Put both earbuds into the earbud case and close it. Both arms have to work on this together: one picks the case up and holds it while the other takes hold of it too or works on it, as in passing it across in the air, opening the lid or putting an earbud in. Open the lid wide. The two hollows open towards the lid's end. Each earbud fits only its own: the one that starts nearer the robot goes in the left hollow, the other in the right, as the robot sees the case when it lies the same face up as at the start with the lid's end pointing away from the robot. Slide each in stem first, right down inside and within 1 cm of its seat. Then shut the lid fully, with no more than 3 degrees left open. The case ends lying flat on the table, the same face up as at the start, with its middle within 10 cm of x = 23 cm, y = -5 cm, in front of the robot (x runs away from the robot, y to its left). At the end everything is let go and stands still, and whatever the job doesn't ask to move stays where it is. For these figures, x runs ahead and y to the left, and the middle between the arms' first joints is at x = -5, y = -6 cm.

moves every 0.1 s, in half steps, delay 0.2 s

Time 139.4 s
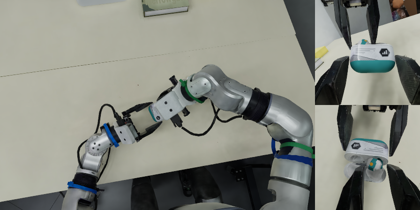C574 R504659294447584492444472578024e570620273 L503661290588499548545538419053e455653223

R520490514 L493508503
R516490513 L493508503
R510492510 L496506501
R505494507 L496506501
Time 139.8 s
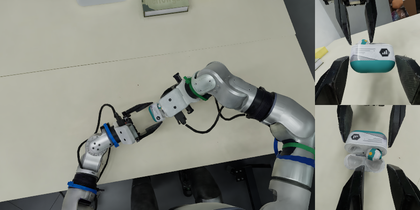C574 R506658295448585492444472578024e571620273 L503661290588499548545538419053e455653223

R503494505 L498504502
R503494505
R503494505
R503496505
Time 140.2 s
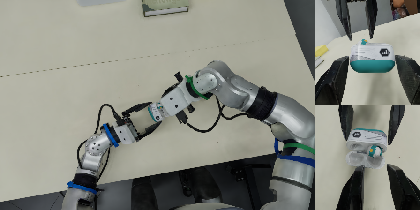C574 R507658296447585493444472578024e572620273 L503661290587500549545537419053e455653223

hold
hold
hold
hold
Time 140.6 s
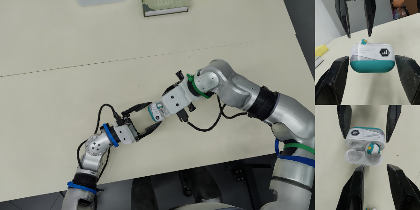C574 R507657296447584493445472579024e572619273 L503661290587500549545537419053e455653223

R516490511500504502516
R534480523499510504516
R521480547498530512509
R498488561496544520500
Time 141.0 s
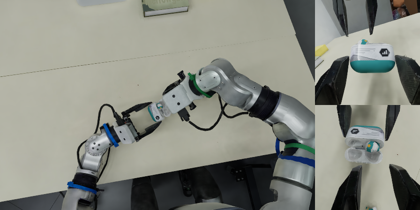C574 R509656298446584494447472580034e573619273 L503661290587500549545537419053e455653223

R488498571493556523500
R493504574492562521500
R504510572490564518500
R513516570489564516500
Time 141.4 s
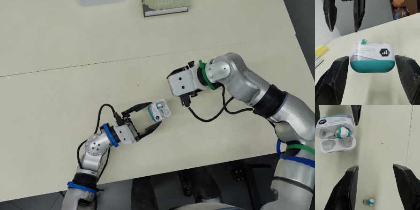C574 R510655308438578507472470591039e574621272 L503661290587500549545537419053e455653223

R526526564485564513500
R533532558482562511500
R541542549480562508500
R547548542478562506500
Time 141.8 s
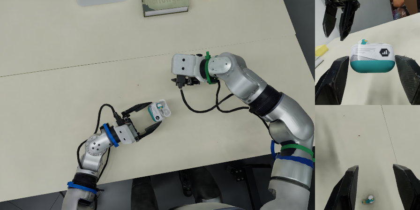C574 R513658320437573525511477597039e573624272 L503661290587500549545537419053e455653223

R552558527473560501500
R556564515470558498500
R552582506472550497500
R548596503476542497500
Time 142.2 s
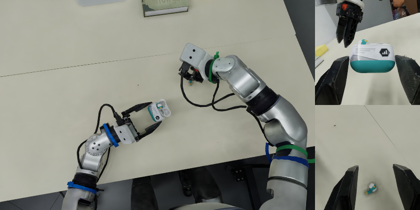C574 R522668327446576536547491588039e572629272 L503661290587500549545537419053e455653223

R528566502486524497500
R513528505496510497500e491520496
Re494510499
hold
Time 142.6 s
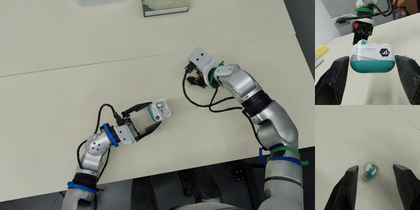C574 R530681327456582537566502575039e570634271 L503661290587500549545537419053e455653223

hold
hold
hold
hold
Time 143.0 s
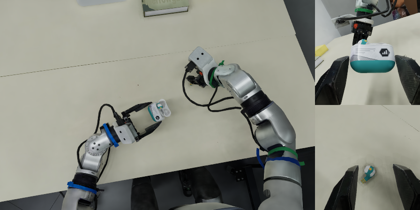C574 R530681328456581537566502575039e570635271 L503661290587500549545537419053e455653223

R496498497
R496498497
R494498499
hold
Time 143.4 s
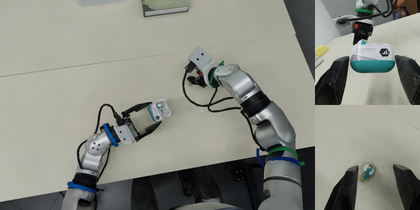C574 R530682328457582537566501575039e570635271 L503661290587500549545537419053e455653223

hold
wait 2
R497510495500496500500
R494522489500492500500
R494522489500494500500
